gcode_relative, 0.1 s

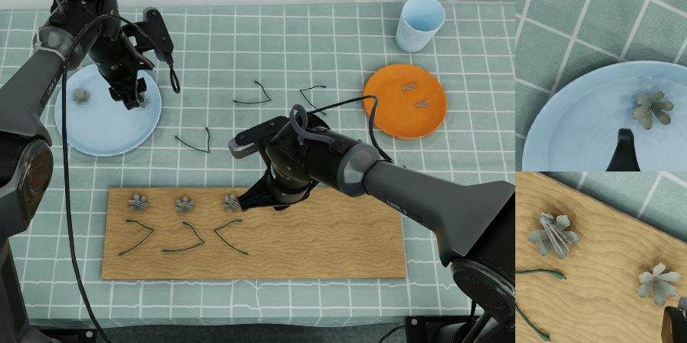R 233 -50 74, 6 3 -100, 39 -92 0, 5. L 430 186 69, 3 -7 -100, -95 -32 -1, 43. Camera -2 10 847, 34 -3 -94, -3 -100 2

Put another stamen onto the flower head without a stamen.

T1 G91 G1 X0.1 Y-0.1 Z-6.0 A0.0 B0.0 C0.0 S0.0
